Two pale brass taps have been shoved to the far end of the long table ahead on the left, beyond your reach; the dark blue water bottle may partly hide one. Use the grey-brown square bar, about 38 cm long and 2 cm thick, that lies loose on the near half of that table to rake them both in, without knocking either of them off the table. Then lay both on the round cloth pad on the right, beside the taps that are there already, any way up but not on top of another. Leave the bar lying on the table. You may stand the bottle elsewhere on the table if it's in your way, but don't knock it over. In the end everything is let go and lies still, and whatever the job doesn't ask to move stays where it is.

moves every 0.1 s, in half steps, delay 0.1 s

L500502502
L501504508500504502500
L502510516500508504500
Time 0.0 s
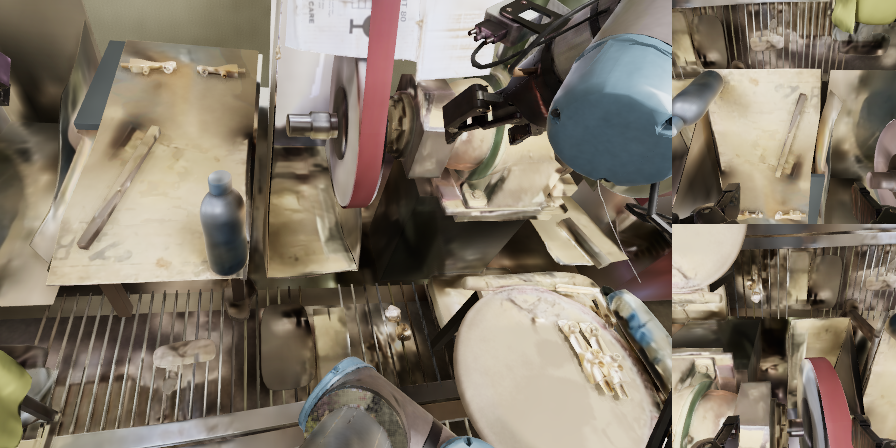C551 R562576354493588547401499488088 L418570339495586551401500489088

L503516528501512506500
L506524541501518508500
L507532551503522512500
L508540563503528514500
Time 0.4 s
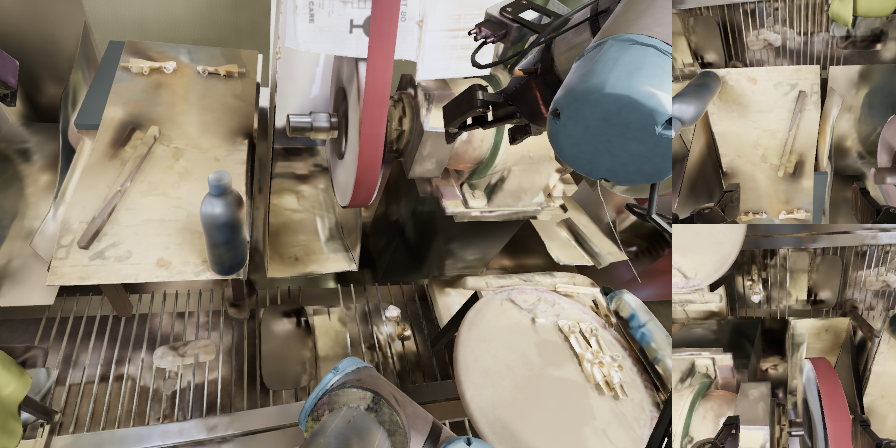C551 R562576354493588547401499488088 L419572342495585552400498494088

L507548571504534519500
L506556579504538520500
L506564585506544525500
L505574591505548527500
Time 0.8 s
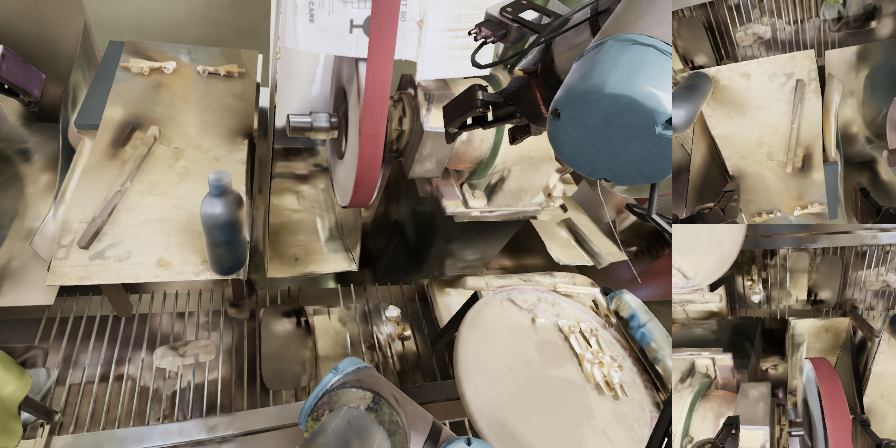C551 R562576354493588547401499488088 L420577350496584553401491507088

L503582593505550529500
L503590595507554533500
L499598592507556535500
L497604590508560537500
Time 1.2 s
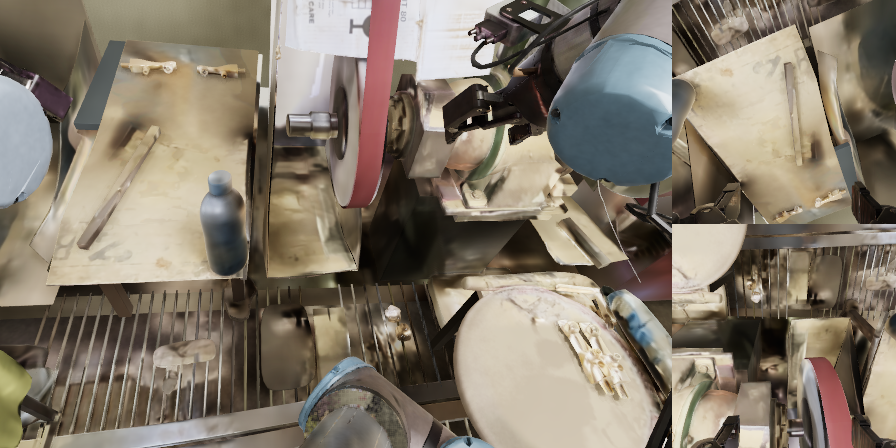C551 R562576354493588547401499488088 L420587361498583556406479527088

L494612586508562539500
L490618579510564543500
L487622573510564545500
L486626565511566547500
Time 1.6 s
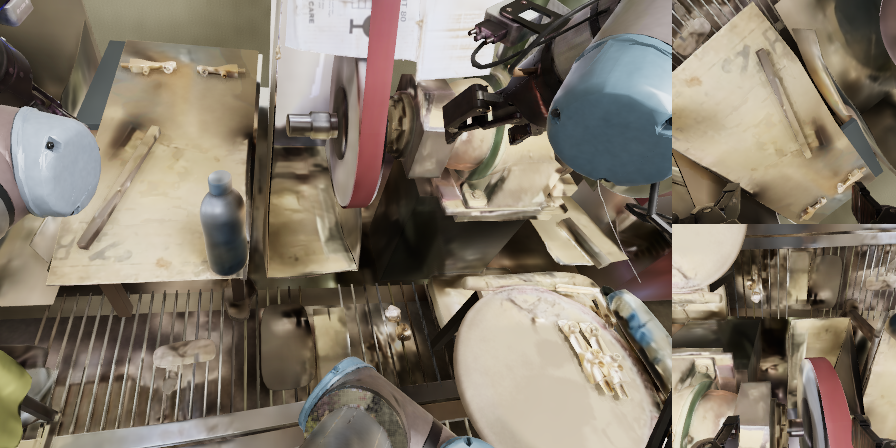C551 R562576354493588547401499488088 L419600372499581559420464548088

L482628557511566549500
L481628546511566549500
L478628536511566551500
L477628526511566553500
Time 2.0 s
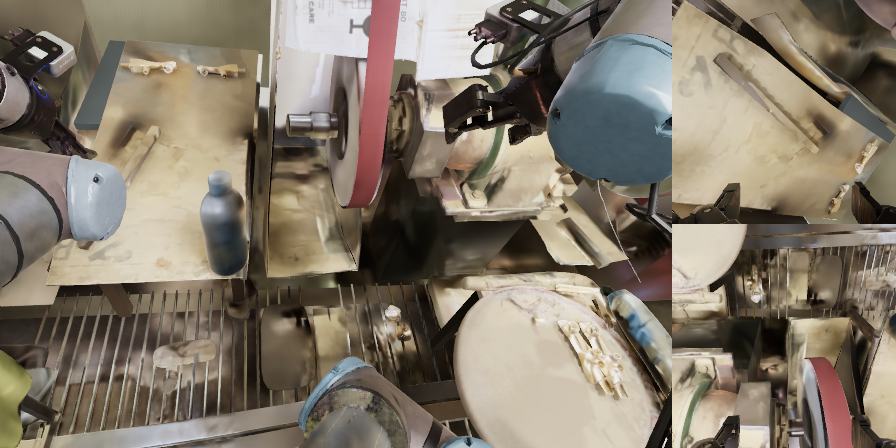C551 R562576354493588547401499488088 L418615379500578563445447565088

L474626516513566554500
L473622505513566556500
L474616495513564556500
L475612487512562558500
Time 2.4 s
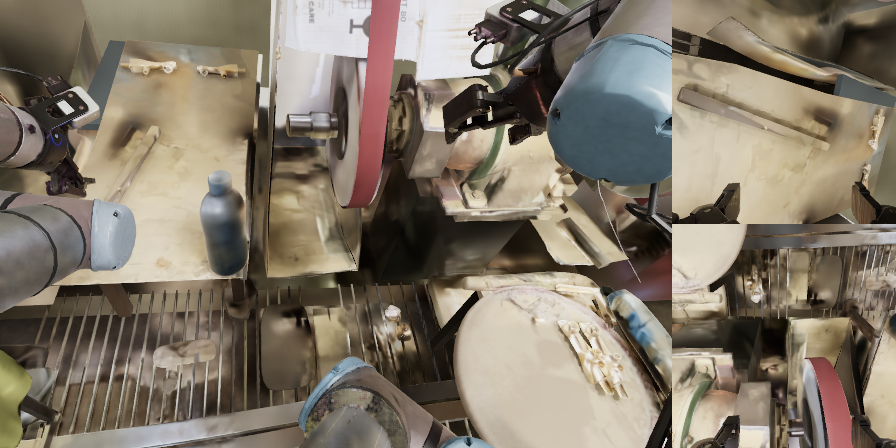C551 R562576354493588547401499488088 L415630382501575567477435573088

L476604480512562558500
L477598472513560556500
L477590466513558556500
L478582460513554556500
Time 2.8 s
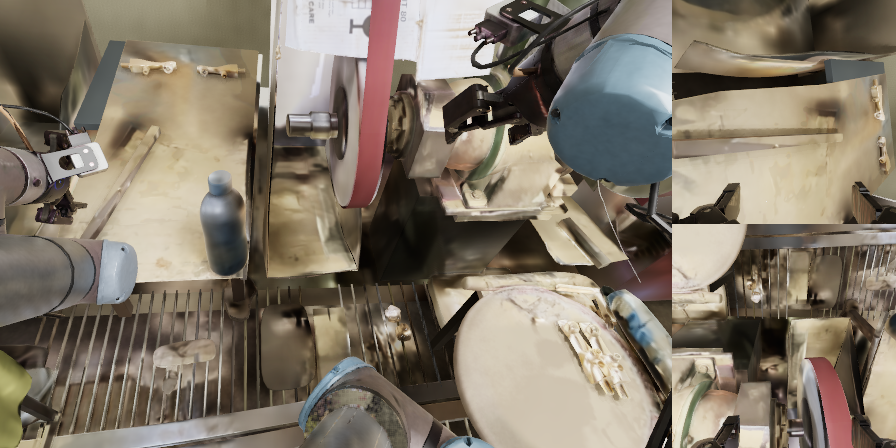C551 R562576354493588547401499488088 L412643380502571570512430571088

L478574456513552554500
L480566454511548551500
L483560452511546549500
L485552450509542547500
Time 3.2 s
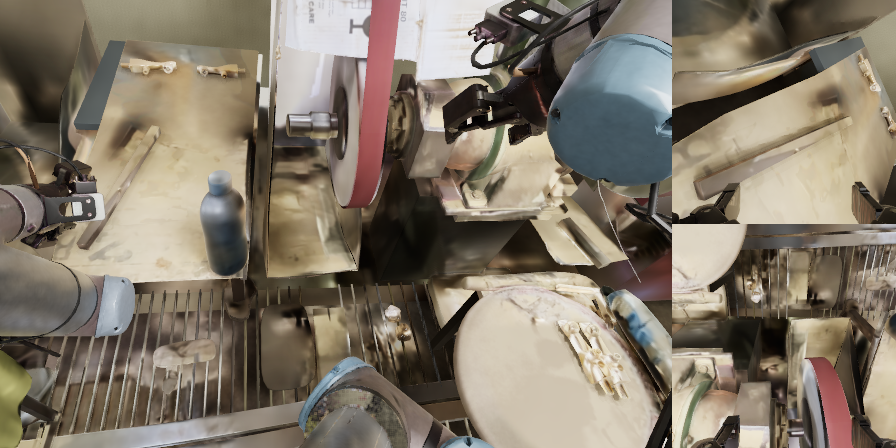C551 R562576354493588547401499488088 L409652375502568573542433561088

L487544452510538545500
L489538453508536541500
L490530457508532539500
L492526461507528535500
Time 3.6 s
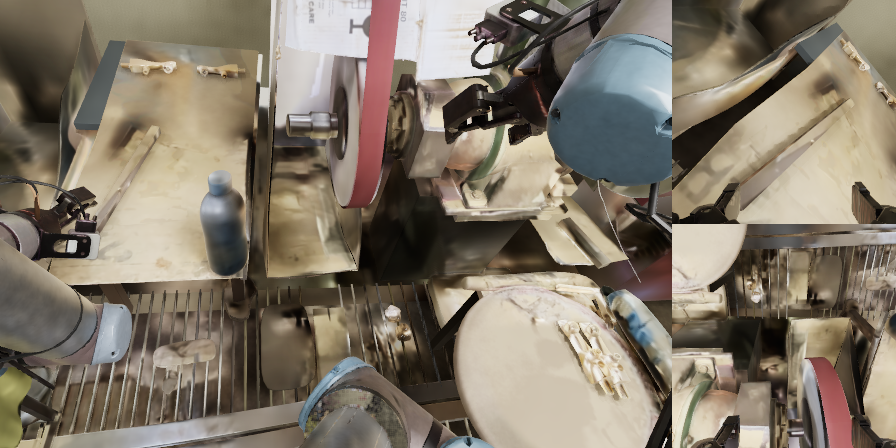C551 R562576354493588547401499488088 L407658369502565576564441550088

L493520465507524529500
L495516471506520525500
L496512476504516519500
L496508481503512514500
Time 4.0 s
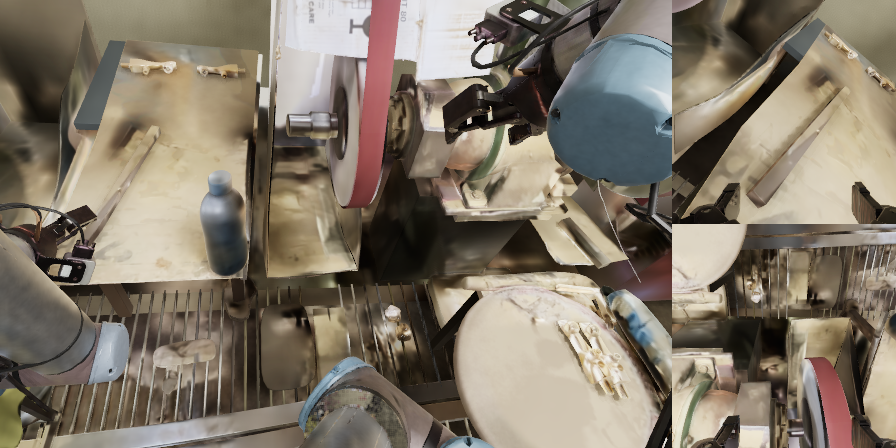C551 R562576354493588547401499488088 L406661365501564577576449541088

L497504488501506508500
L499502494502504504500
hold
hold
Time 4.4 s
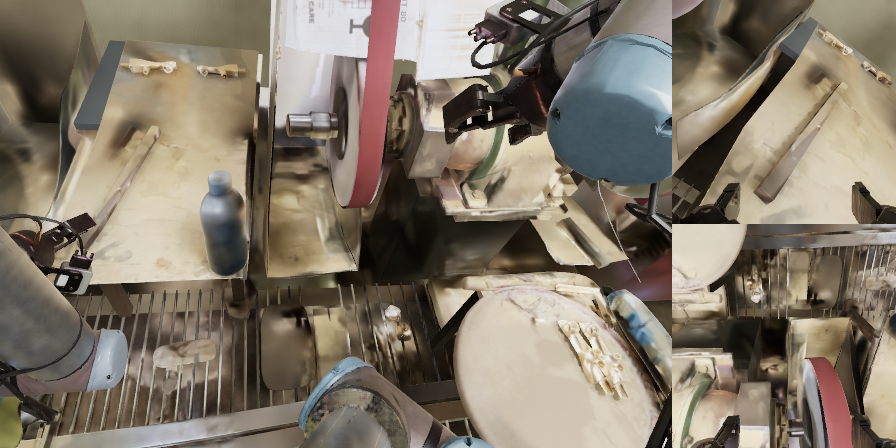C551 R562576354493588547401499488088 L406661364501563578579452538088

hold
hold
hold
hold
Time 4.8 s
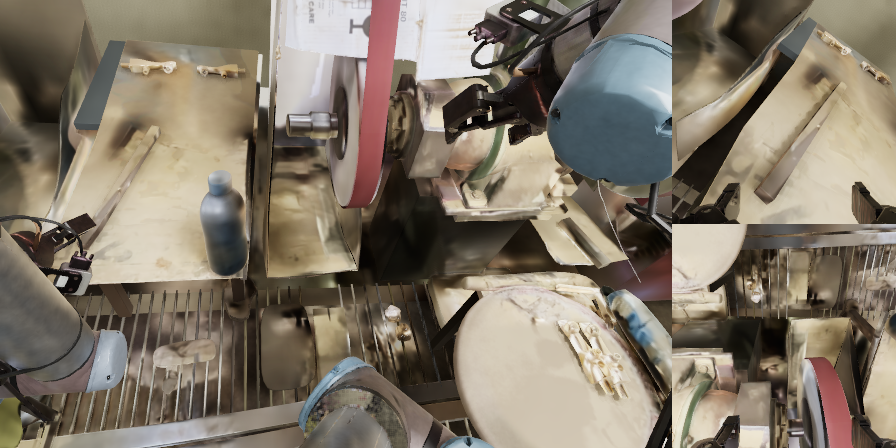C551 R562576354493588547401499488088 L406661363502563578580452537088

L501506510499506508500
L500510520501514514500
L501516530500520520493
L500518538502524524493
L500520542501526526489
L500520544501526526489
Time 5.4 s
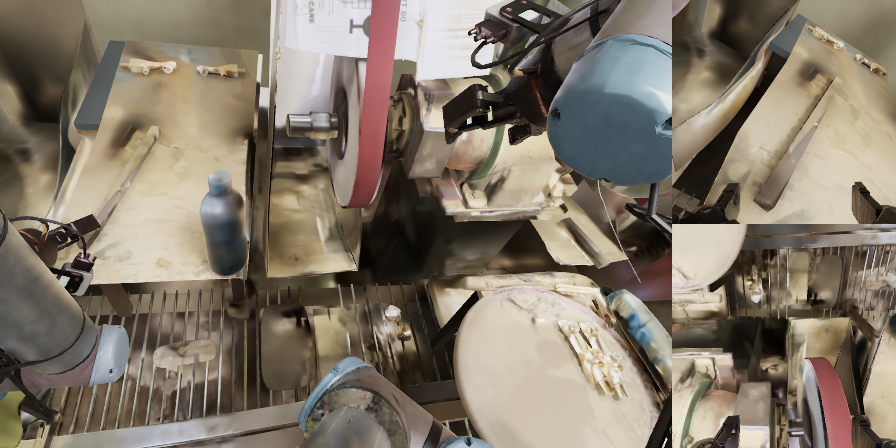C551 R562576354493588547401499488088 L406663366503563578585458531086

L500520544501528526489
L500520544501528528493
L500522544501528528491
L500522544503528528493
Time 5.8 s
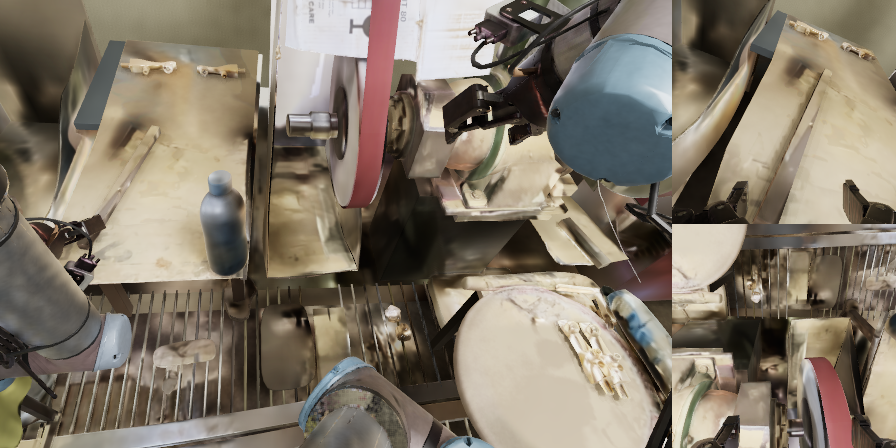C551 R562576354493588547401499488088 L406665371505562578592468521076

L499522546503528528491
L501520546503528526493
L501520546501528526491
L502520544501528526493
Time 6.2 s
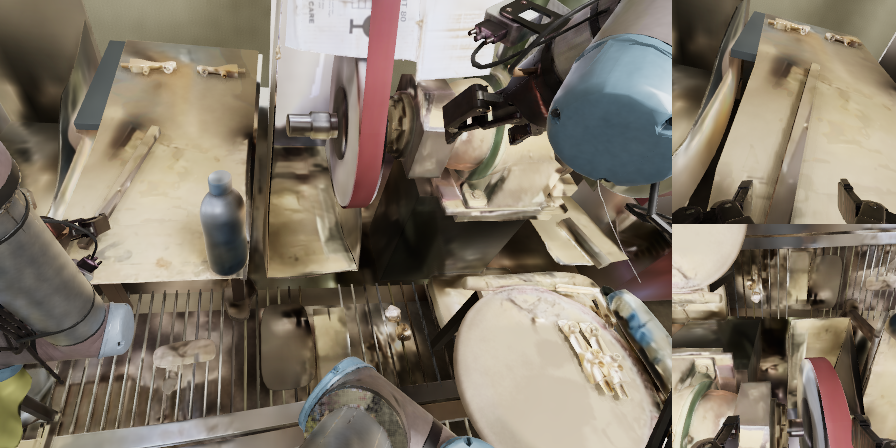C551 R562576354493588547401499488088 L406668377506562578597479509069

L500522544501526526492
L500522542501526526494
L500522542502522524493
L500522540502520520495
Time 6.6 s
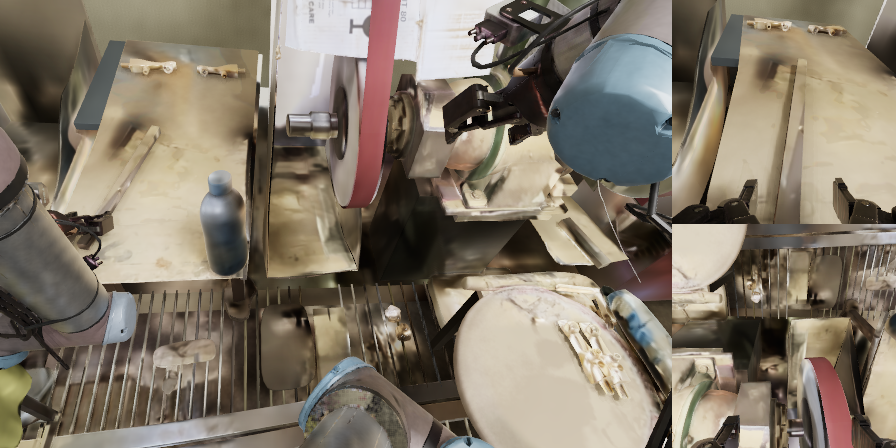C551 R562576354493588547401499488088 L406671382508562578599489498062

L500522538500516516495
L502522536501514514500
L503522532501510510500
L503522530501508508500
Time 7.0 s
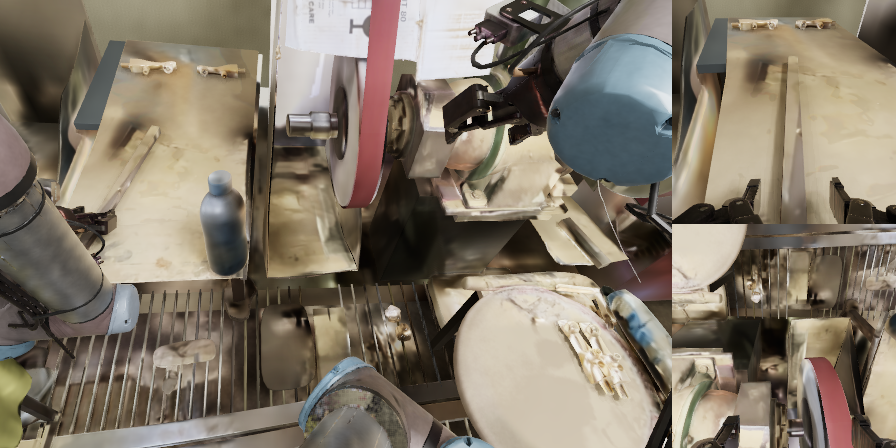C551 R562576354493588547401499488088 L406673386509563577599497490058

L503520530499506506500
L503520528
L502514522500502502460
L502512516500502502460
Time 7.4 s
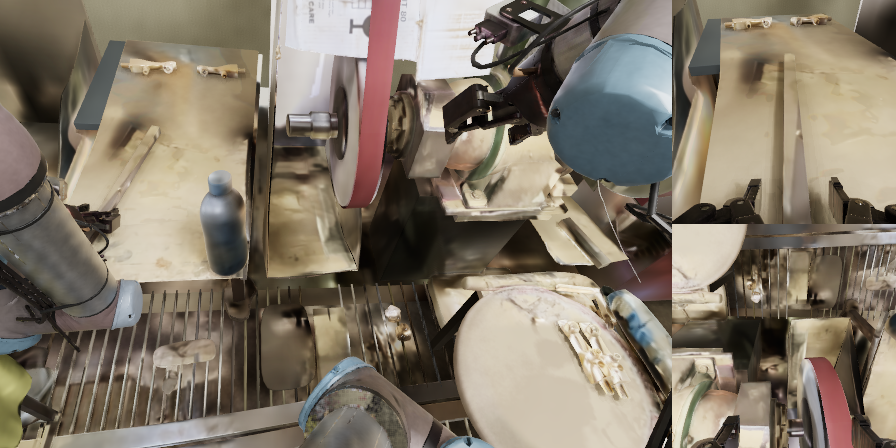C551 R562576354493588547401499488088 L407676389510563577599500488057

L501506510500500500460
L501504506
L502502504500500500460
L502500502500500500466
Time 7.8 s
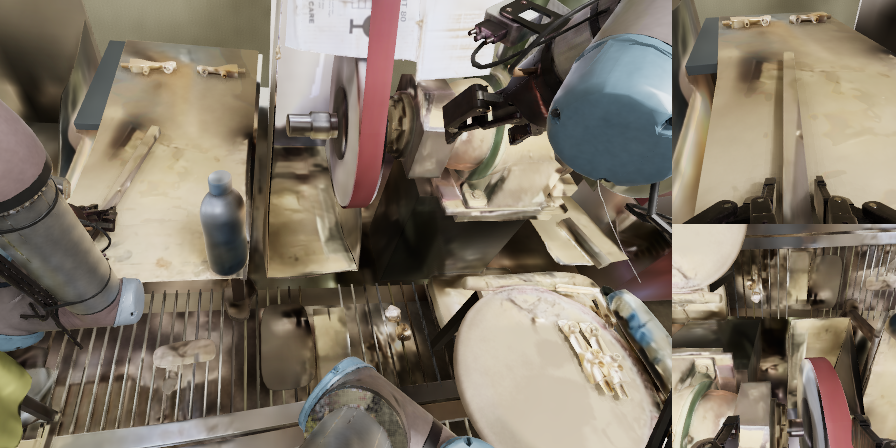C551 R562576354493588547401499488088 L407677391510563577599500487028

L500500502500500500479
L500500502500500500479
L500500500500500500479
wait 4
L500488500
L500476502
L500464504
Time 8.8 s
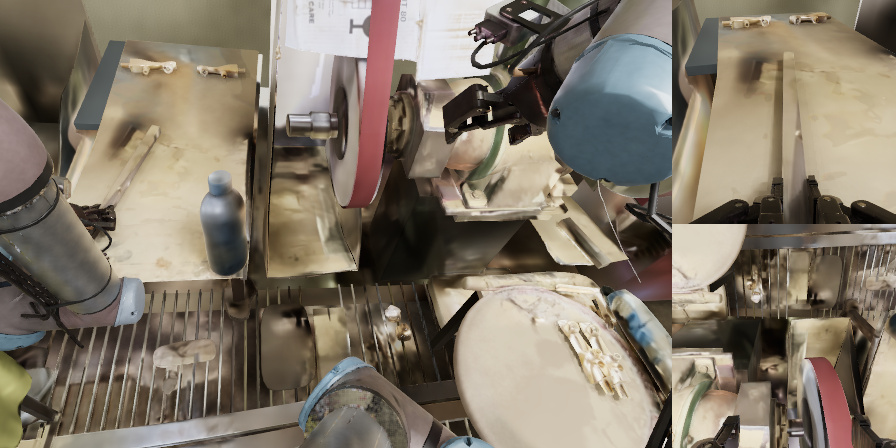C551 R562576354493588547401499488088 L407677391510563577599500487021

L501454506
L501450506
L501448506
L501448506
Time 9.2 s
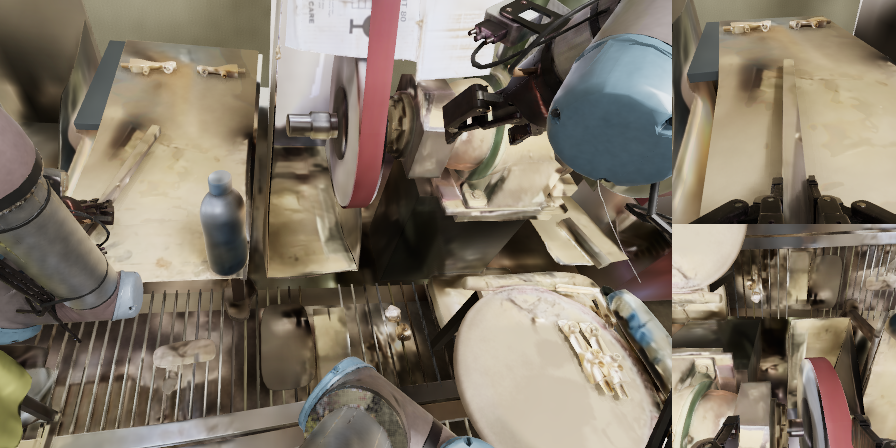C551 R562576354493588547401499488088 L407672392510563577599500487022

L502450504
L501450506
L501450508
L501450508
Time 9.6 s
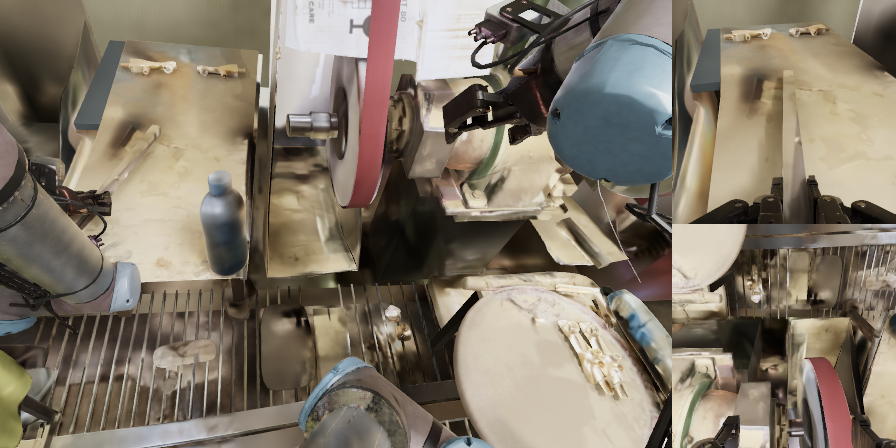C551 R562576354493588547401499488088 L407666392510563577599500487021

L501448510
L501448512
L501446514
L501446514
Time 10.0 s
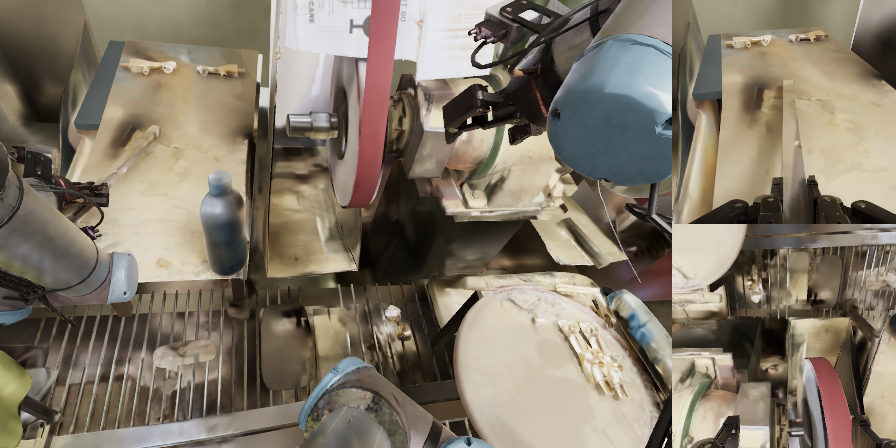C551 R562576354493588547401499488088 L407661393510563577599500487021

L501448512
L501450512
L501450514
L501450514502498498490
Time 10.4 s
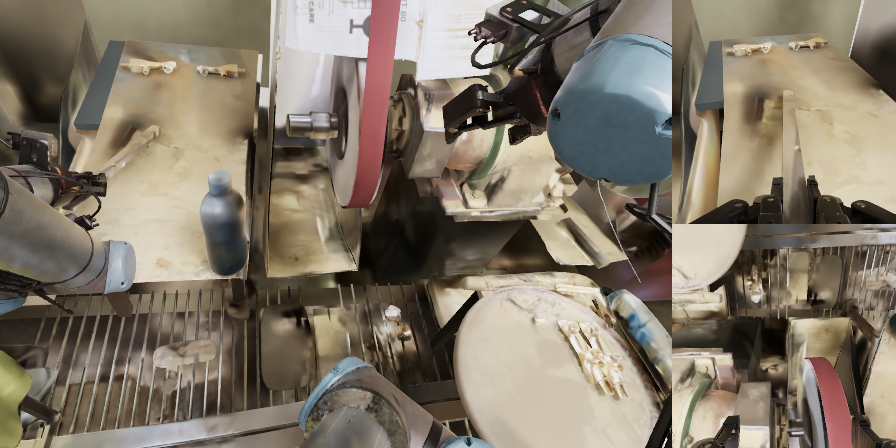C551 R562576354493588547401499488088 L407655394510563577599500487021

L500448516
L500448516503492492490
L500448518505488488490
L498448518506480480490
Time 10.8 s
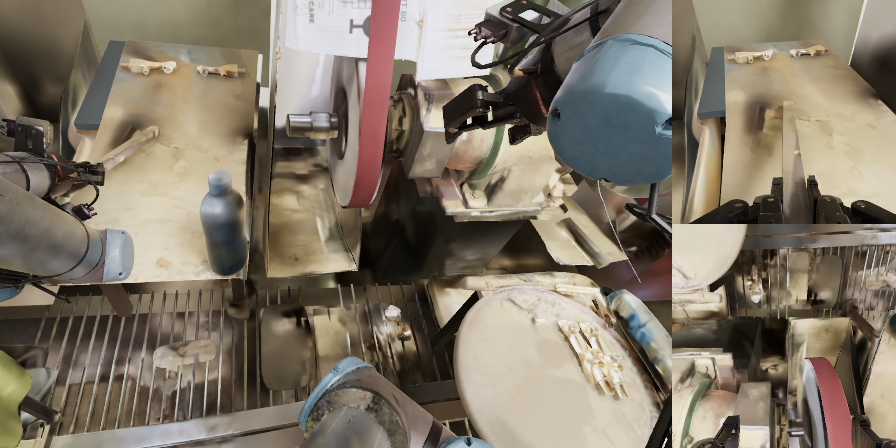C551 R562576354493588547401499488088 L407650396510563577599499489021

L496448518509474475490
L496448520509468469490
L496448520512466465490
L496446520512464463490
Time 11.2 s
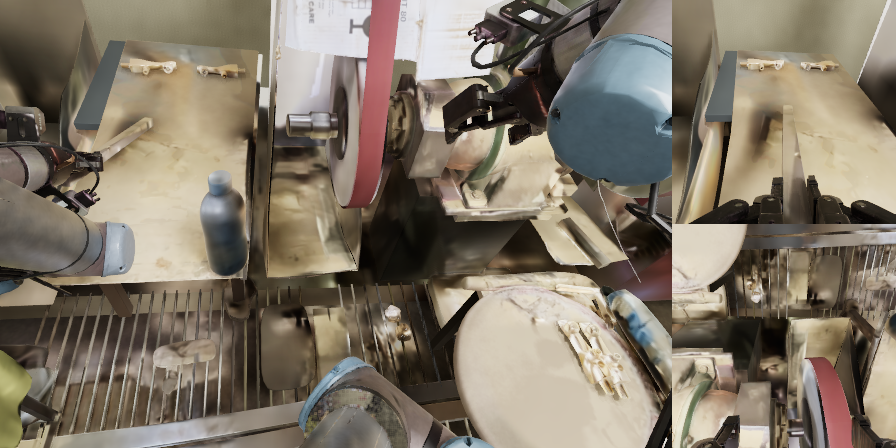C551 R562576354493588547401499488088 L407645398508560579599489498021

L496446520512462463490
L496456516511472471490
L497468512508480481490
L497478508505488488490
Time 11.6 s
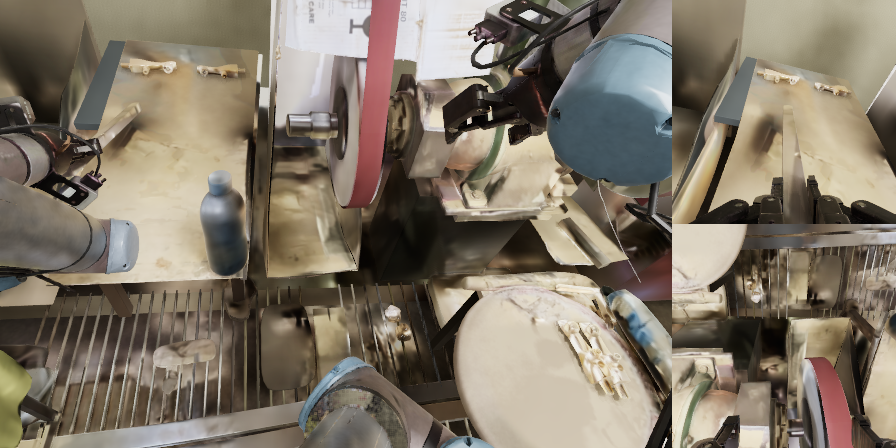C551 R562576354493588547401499488088 L407639400504556583596475512021

L498486504505494494490
L500488502
L500490502
L500492502
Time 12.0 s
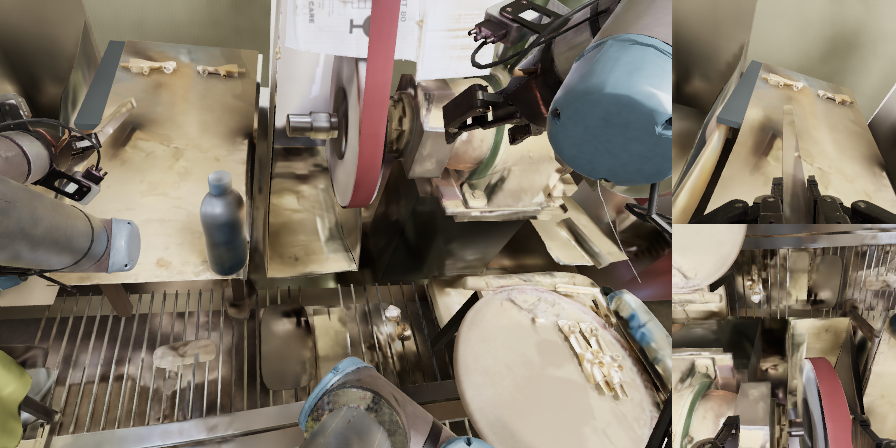C551 R562576354493588547401499488088 L407638401503555584595471515021

L500496500
hold
hold
hold
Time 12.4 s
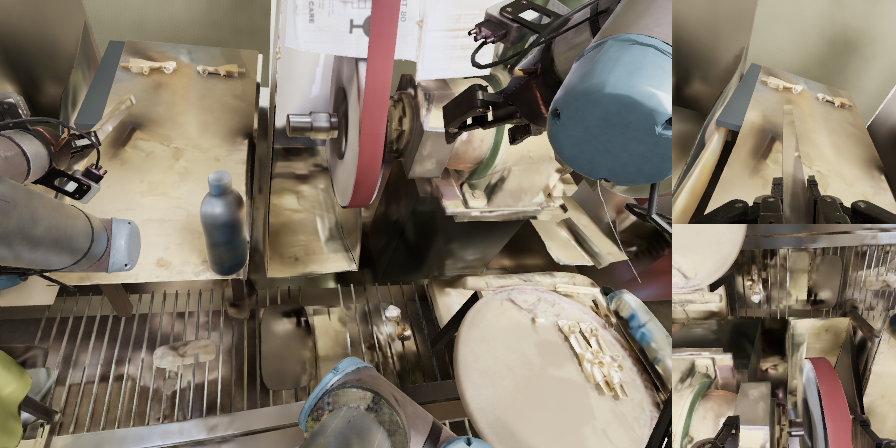C551 R562576354493588547401499488088 L406637401503554584595471515021

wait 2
L500502504
L498500520498498496490
L498498542497494490490
L495496572496488483490
L492494602494484475490
L491490632493478469490
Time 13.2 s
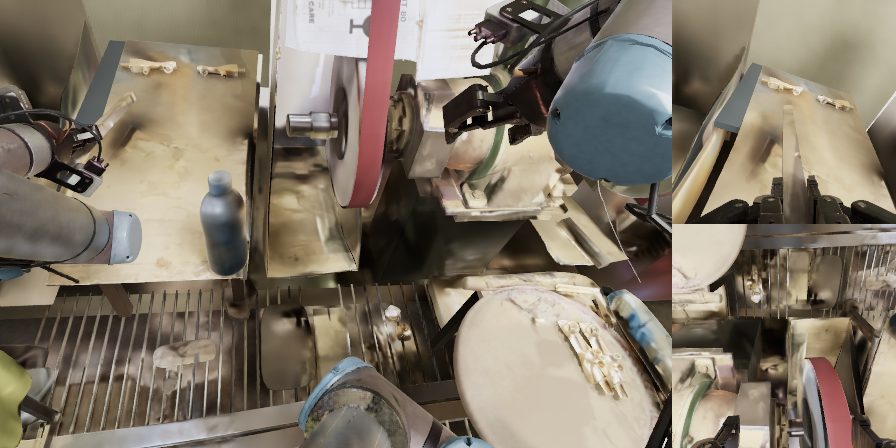C551 R562576354493588547401499488088 L406636405503554584593468517021

L488486658492474461490
L488482680490470455490
L487478696491466451490
L487474708489462447490
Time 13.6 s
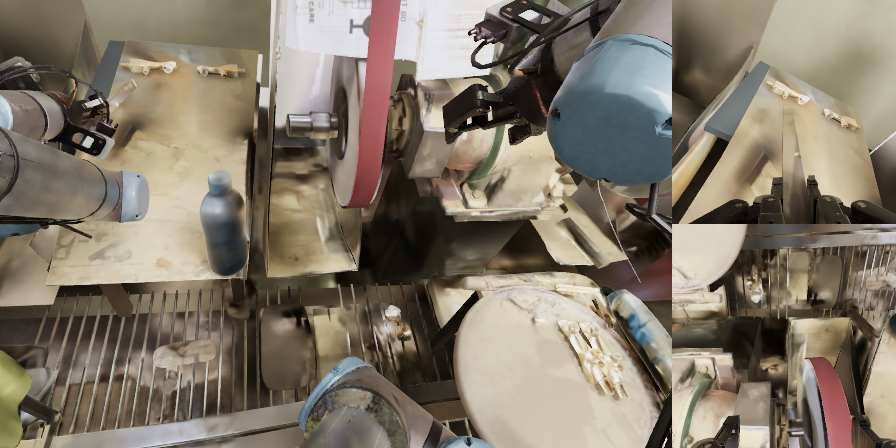C551 R562576354493588547401499488088 L405635423503556582585456527021

L487468716490458443490
L486464720490456439490
L486460718488452437490
L487456714488450435490
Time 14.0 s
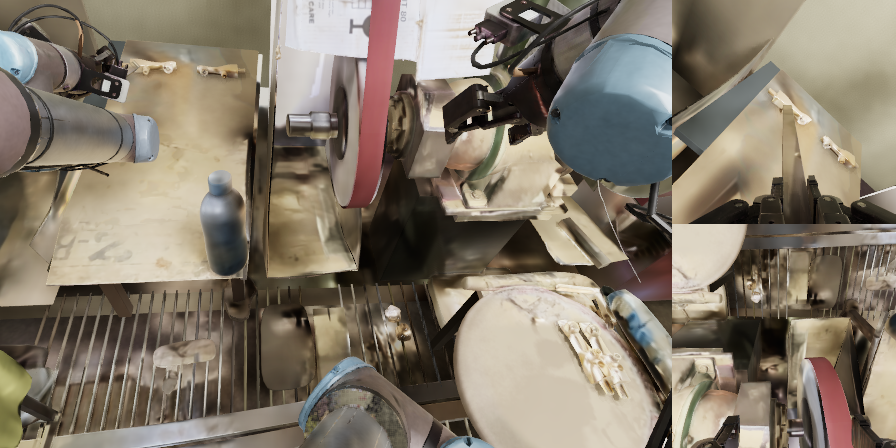C551 R562576354493588547401499488088 L403631448503559581567439542021

L488454704488448435490
L491452694488448435490
L492452678488448437490
L492452662488448437490
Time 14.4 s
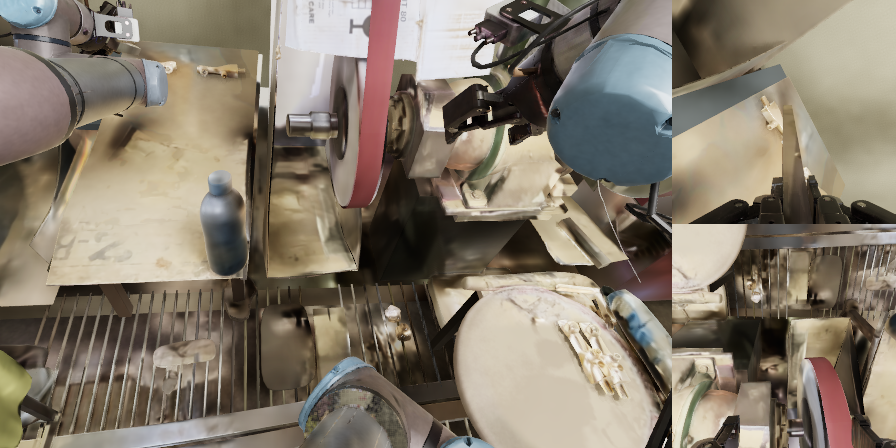C551 R562576354493588547401499488088 L402626473503562578538427557021

L494452644488448439490
L494454626490450441490
L495458608489452445490
L497460592491454449490
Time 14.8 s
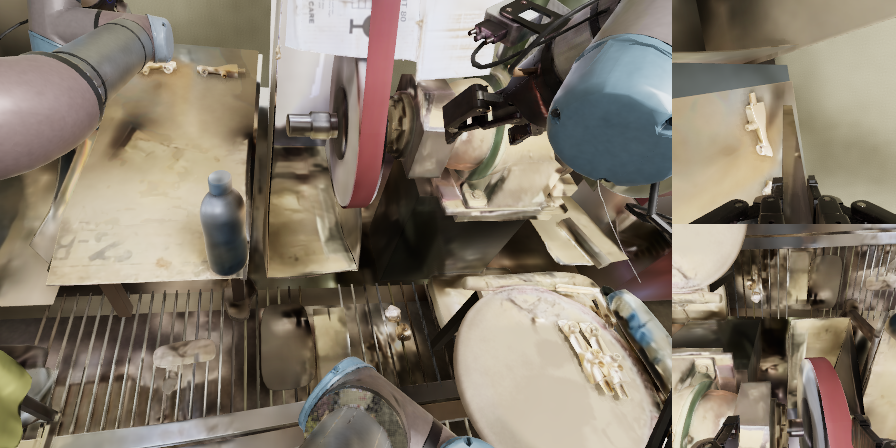C551 R562576354493588547401499488088 L401620491503565576506424565021

L499464574491456453490
L498470560492460457490
L499474546492464463490
L499480534493470467490
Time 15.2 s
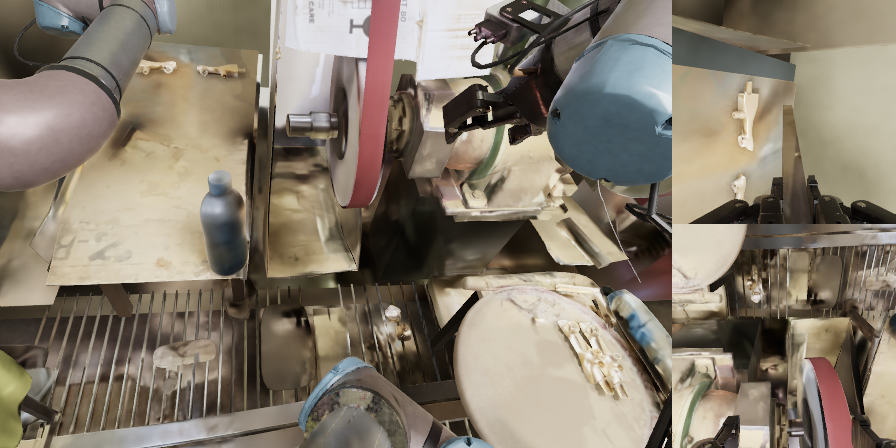C551 R562576354493588547401499488088 L401615501502567574479428566021

L500484524494476475490
L500490516496482481490
L501494510497490488490
L501498506499494494490
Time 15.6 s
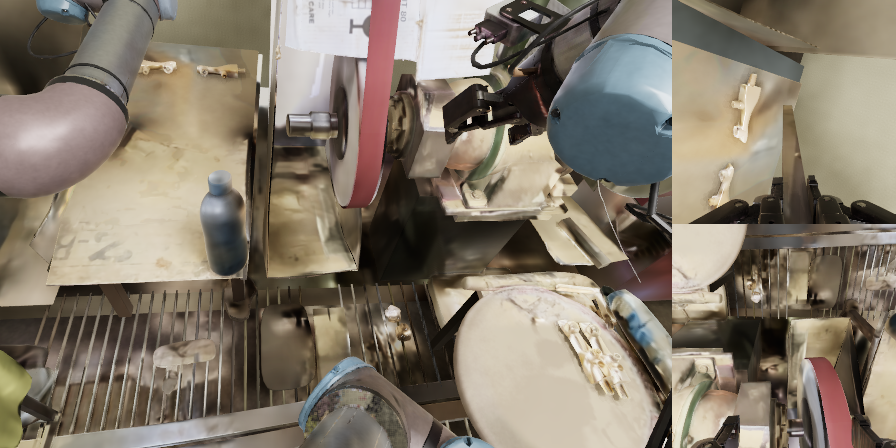C551 R562576354493588547401499488088 L401612505502569573464433565021

hold
hold
hold
hold
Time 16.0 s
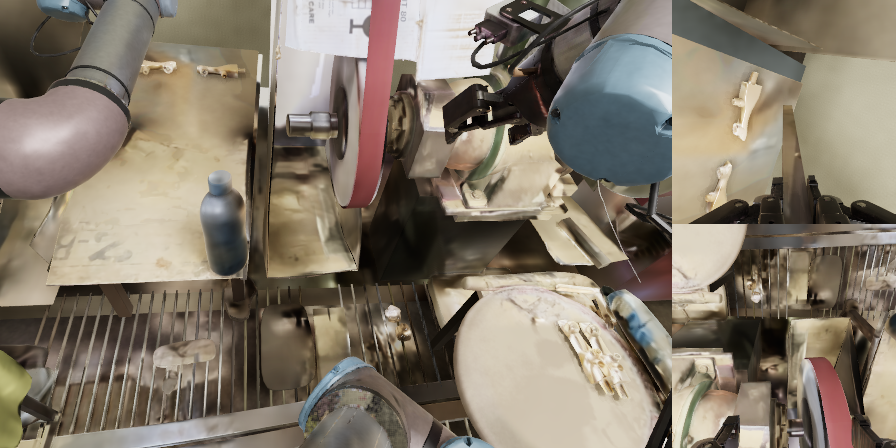C551 R562576354493588547401499488088 L401612505502569573462434564021

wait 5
L500504496498502496490
L503508490497504494490
L501518494495498485490
L494528495496490478490
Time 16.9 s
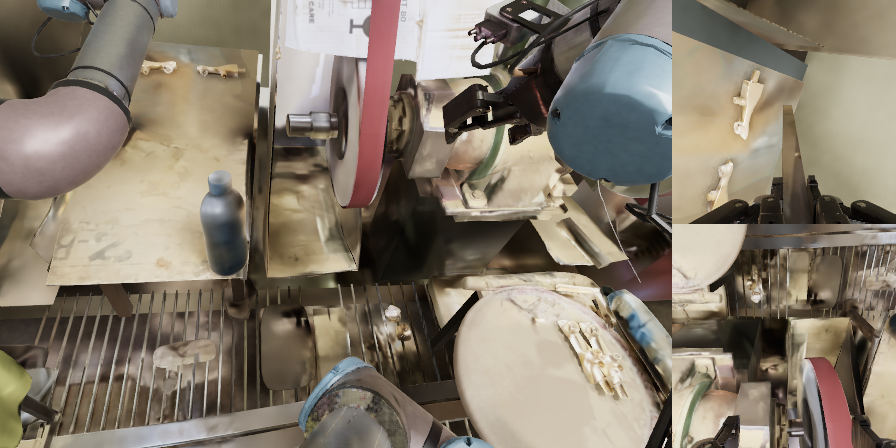C551 R562576354493588547401499488088 L401613505503569572461434565021

L492532501499482474490
L489542507499478472490
L489540509499470468490
L487538511499466466490
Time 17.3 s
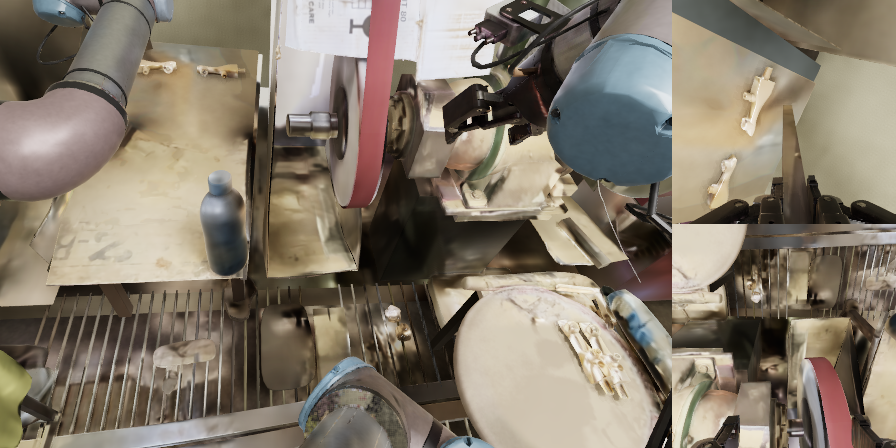C551 R562576354493588547401499488088 L400616505506570572451439563021

L487526511500460462490
L487514511502454460490
L489502511502450458490
L489494511504448456490
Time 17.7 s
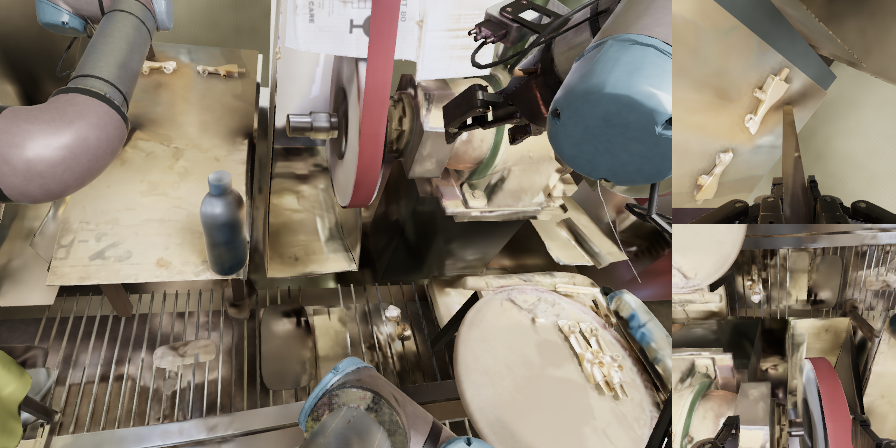C551 R562576354493588547401499488088 L399620506505569572433449554021

L491494509504448456490
L493492509504448456490
L493492509504446458490
L493496507504446458490
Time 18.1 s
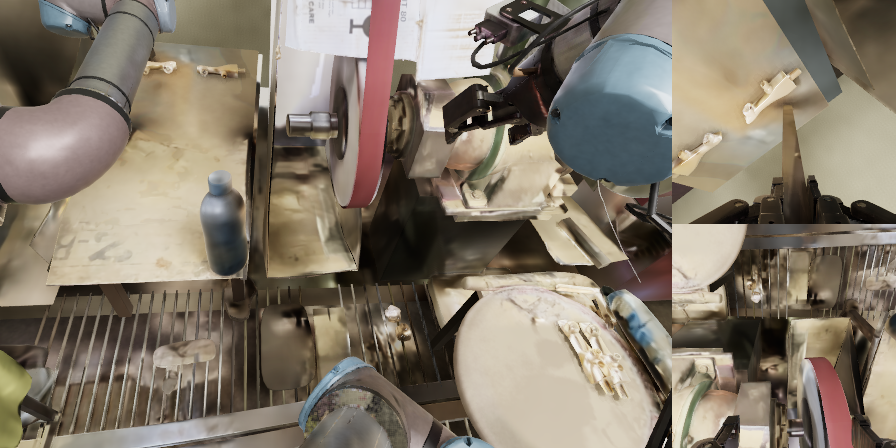C551 R562576354493588547401499488088 L398619507501567574415462536021

L493496507504446458490
L493496507504446458490
L493498505504446458490
L493500505504446458490
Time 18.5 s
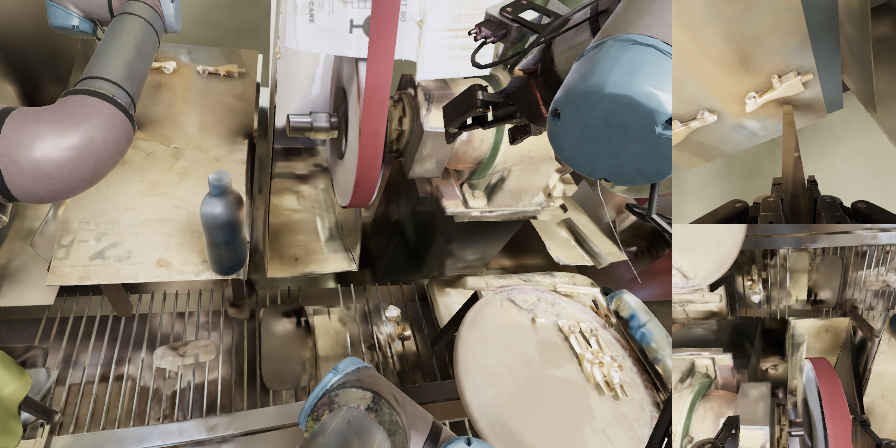C551 R562576354493588547401499488088 L397619508496566575404477515021

L494496501504446460490
L496494498502448462490
L497490490497460472490
L500484482492472479490
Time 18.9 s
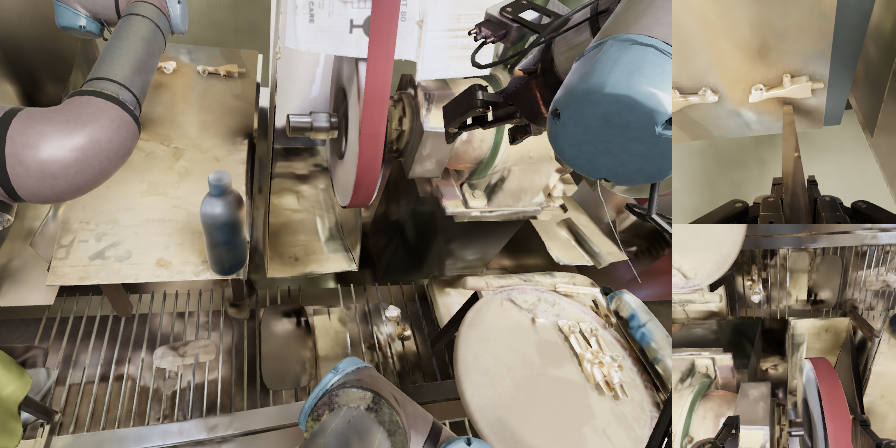C551 R562576354493588547401499488088 L396619509490567574400493493021

L500478476489484487490
L503476470487492493490
L503474468486496495490
L503474468486498497490
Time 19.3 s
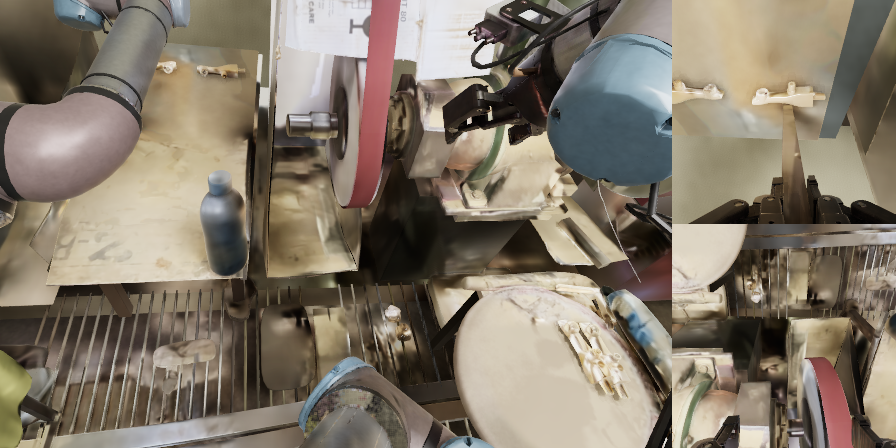C551 R562576354493588547401499488088 L396617506489570570401500484021

L503476466486500497490
L503480466486500499490
L503482466486500499490
L501482466486500499490
